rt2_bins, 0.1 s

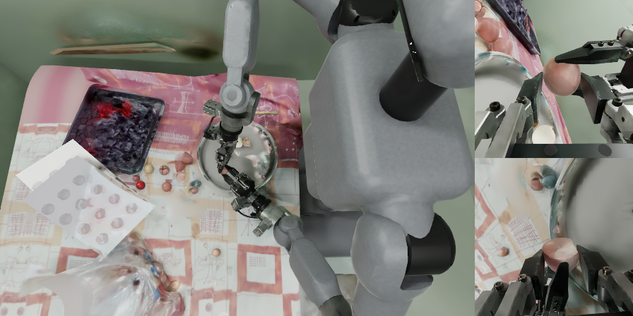R 307 -36 130, 17 45 -88, -40 -78 -48, 37. L 302 -30 126, 71 -71 0, -35 -36 87, 39. Camera 261 208 1064, 0 -29 -96, -100 1 0

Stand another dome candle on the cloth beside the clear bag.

0 128 128 128 128 128 128 73 128 128 128 128 128 128 255
